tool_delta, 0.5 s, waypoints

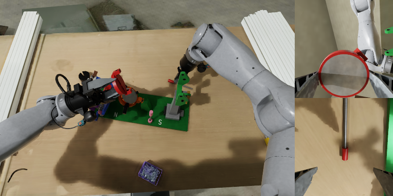R 139 670 469, -28 95 11, -37 0 -93, 80. L -83 429 271, 90 -40 20, 35 91 21, 65. Camera 757, 0 89 46, 100 0 0

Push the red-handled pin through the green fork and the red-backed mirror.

R501501526500500500467 L500500500500500500459
